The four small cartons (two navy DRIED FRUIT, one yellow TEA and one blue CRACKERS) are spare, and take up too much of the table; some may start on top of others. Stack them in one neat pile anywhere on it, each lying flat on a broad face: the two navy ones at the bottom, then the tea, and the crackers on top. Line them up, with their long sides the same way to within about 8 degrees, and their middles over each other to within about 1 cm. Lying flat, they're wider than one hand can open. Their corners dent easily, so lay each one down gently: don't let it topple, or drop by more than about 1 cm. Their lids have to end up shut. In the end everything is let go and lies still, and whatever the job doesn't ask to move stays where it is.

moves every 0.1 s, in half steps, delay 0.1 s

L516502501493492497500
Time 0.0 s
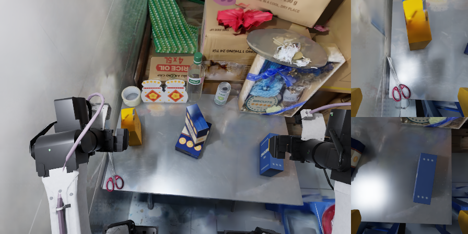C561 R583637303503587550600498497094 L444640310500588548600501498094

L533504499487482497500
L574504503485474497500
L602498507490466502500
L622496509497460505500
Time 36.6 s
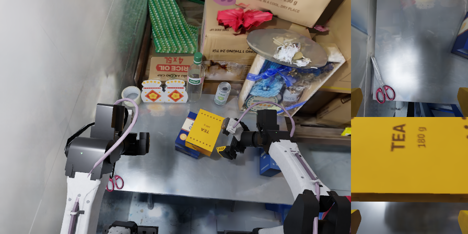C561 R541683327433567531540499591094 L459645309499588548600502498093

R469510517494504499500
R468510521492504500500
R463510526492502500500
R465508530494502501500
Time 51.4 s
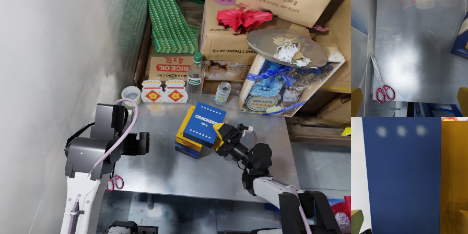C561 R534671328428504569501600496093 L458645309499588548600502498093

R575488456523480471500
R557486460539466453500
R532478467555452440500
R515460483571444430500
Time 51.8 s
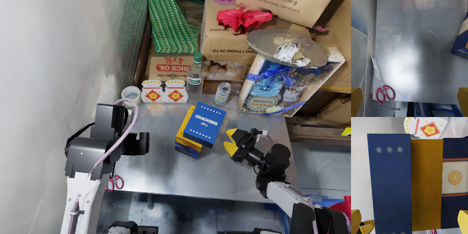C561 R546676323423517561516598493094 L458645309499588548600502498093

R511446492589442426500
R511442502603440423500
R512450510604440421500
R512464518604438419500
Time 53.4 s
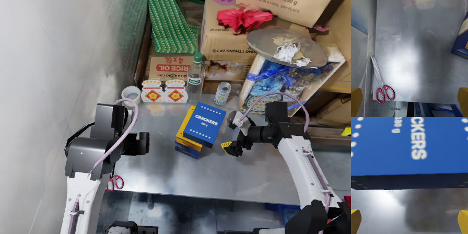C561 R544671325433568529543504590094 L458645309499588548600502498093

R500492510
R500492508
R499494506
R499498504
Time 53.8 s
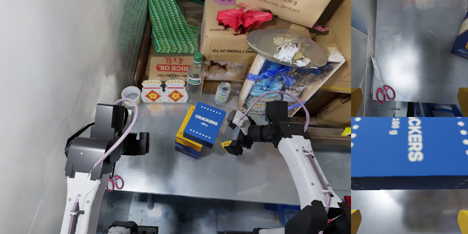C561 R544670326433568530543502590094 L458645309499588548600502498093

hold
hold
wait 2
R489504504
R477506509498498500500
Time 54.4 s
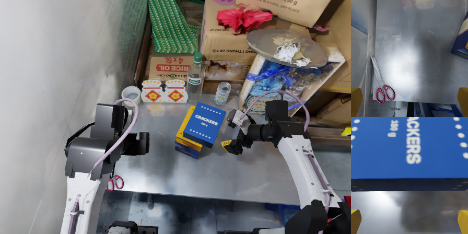C561 R544670327433568531543501590094 L458645309499588548600502498093

R469506508
R470504512
R474498514
R476496513
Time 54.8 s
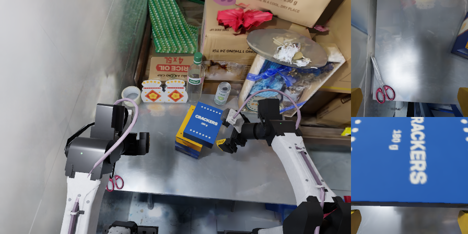C561 R539671329433568529541501591094 L458645309499588548600502498093

R474498514
R470496514
R472496512
R476496511
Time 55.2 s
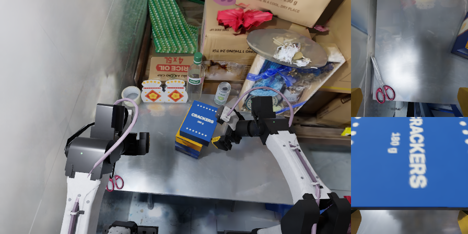C561 R535671331433568530541501591094 L458645309499588548600502498093

R482496510
R487496507
R493496506
R495496503
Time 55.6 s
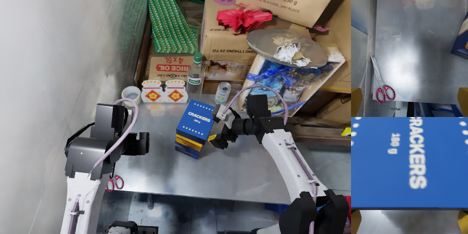C561 R532671332433569529542501591094 L458645309499588548600502498093

R496496503
R496498503
R498496502
R498496502
R498496502
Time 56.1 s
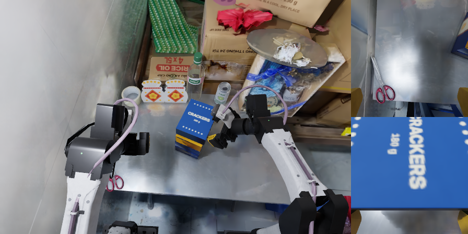C561 R532671332433569530542502591094 L458645309499588548600502498093

hold
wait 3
R511492494
R524482487
R548464476
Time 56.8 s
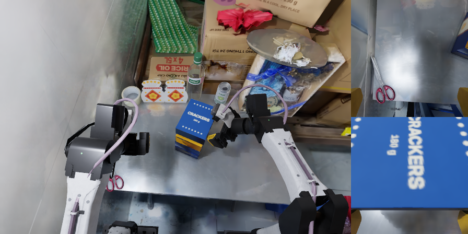C561 R532670332433569529542503591094 L458645309499588548600502498093

R569446469
R583428466511498502500
R582416464517494503500
R565424468519492502500
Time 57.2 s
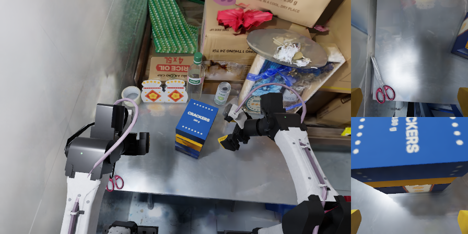C561 R545664327434571526545509589094 L458645309499588548600502498093

R552438473518490500500
R527458480516490501500
R514472487515492501500
R503480487511494502500
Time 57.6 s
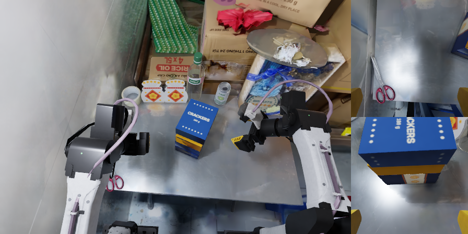C561 R551658325434569528543504590094 L458645309499588548600502498093

R503482487507498503500
R503482487507498503500
R503482487
R502486489
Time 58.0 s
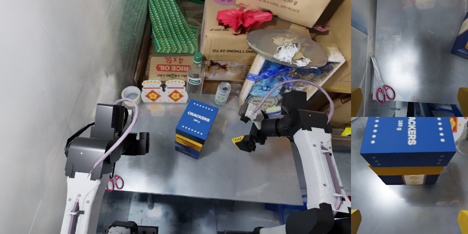C561 R551657324433568529542502591094 L458645309499588548600502498093

R500494492
R501502496
R501506496
R500506498
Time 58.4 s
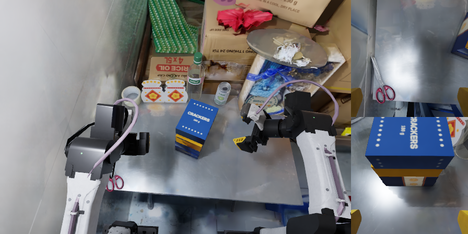C561 R551655324433567530541500591094 L458645309499588548600502498093

R500506498
R500506498
R500506498
R500506498
R500506498
R500504498
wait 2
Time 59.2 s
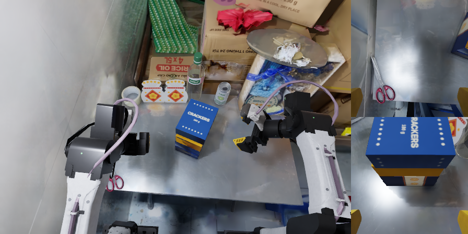C561 R551655323432567530541501591094 L458645309499588548600502498093

hold
hold
hold
hold
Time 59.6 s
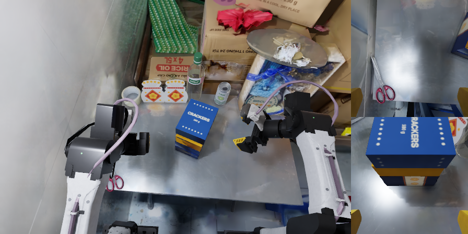C561 R551655323432567530541501591094 L458645309499588548600502498093

hold
hold
hold
hold
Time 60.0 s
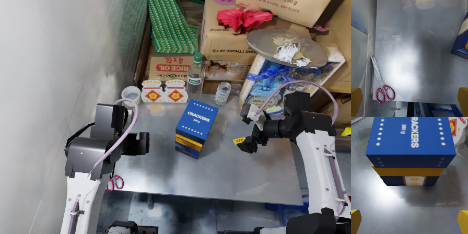C561 R551655323432567530541501591094 L458645309499588548600502498093

hold
hold
hold
hold
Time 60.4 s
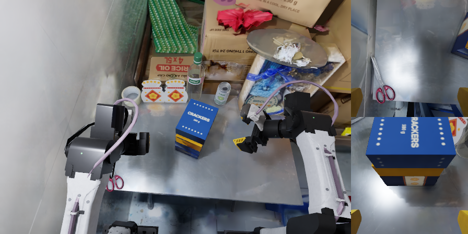C561 R551655323432567530541501591094 L458645309499588548600502498093

done
